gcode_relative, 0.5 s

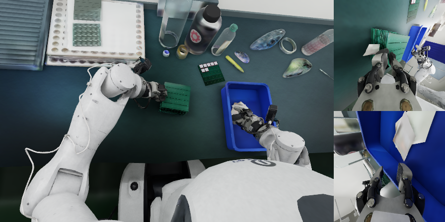R 324 -232 62, 71 22 -67, -64 -20 -74, 38. L 395 87 85, 14 -71 -69, 10 -68 72, 0. Camera 150 200 732, 25 -17 -95, -4 -98 17

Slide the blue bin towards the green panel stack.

T1 G91 G1 X-22.7 Y-16.9 Z25.7 A0.0 B-0.3 C1.0 S38.0
T2 G91 G1 X2.0 Y-1.1 Z26.1 A-0.1 B0.1 C0.1 S0.0
